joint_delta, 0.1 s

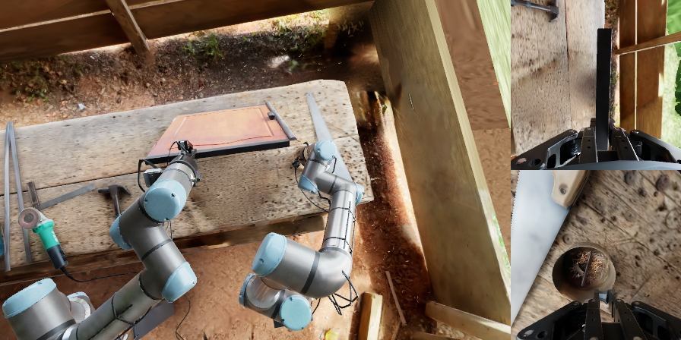R joints 56 -70 109 -134 -76 -66, 591 -517 82, 22 14 -97, -55 84 0, 17. L joints 27 -72 48 -88 -63 36, 526 -129 555, 56 -11 -82, 83 -3 56, 20. Camera 227 -255 1457, 24 -4 -97, -18 -98 0

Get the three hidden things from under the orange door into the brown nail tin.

R476507485516503475483 L500500500500500500480
